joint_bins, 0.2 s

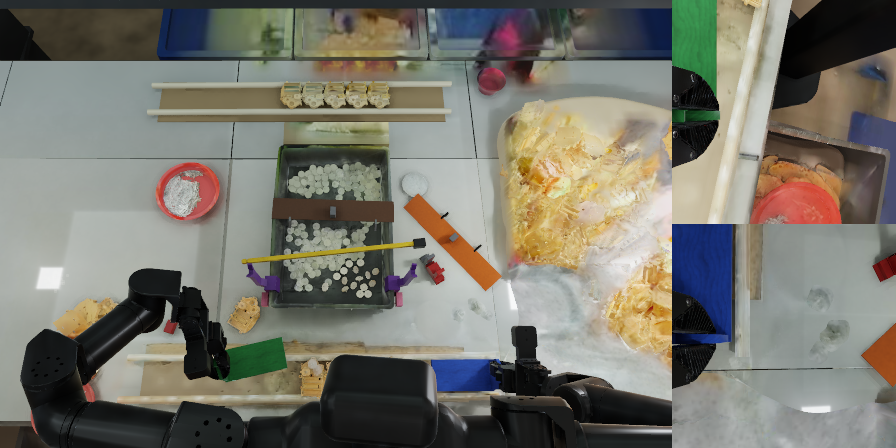R joints -12 -104 79 -138 -93 0 -35, 153 -366 104, 26 0 -97, 0 -100 0, 8. L joints -76 81 -112 -104 -15 -55 -66, 138 344 150, -50 -11 -86, -22 98 0, 8. Camera 74 59 1389, 35 0 -94, 0 -100 0

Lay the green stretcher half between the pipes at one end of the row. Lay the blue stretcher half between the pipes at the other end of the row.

128 128 128 128 128 128 128 0 133 120 126 127 112 128 137 0
